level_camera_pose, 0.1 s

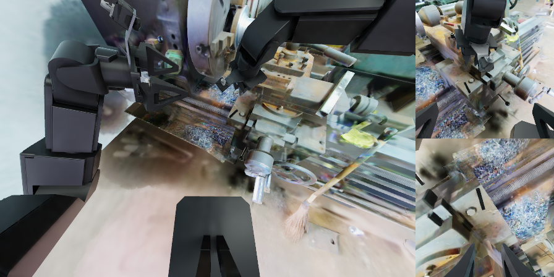R 111 292 367, -2 96 27, -54 -24 81, 26. L -74 178 261, 89 35 28, 30 1 -95, 100. Base. Camera 1376, -1 87 50, 100 1 0
R528573342498596527446476581026 L482544315589535528530501405100 B500500500

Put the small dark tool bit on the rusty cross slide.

R527581342500597524443480579028 L482544315589535528530501405099
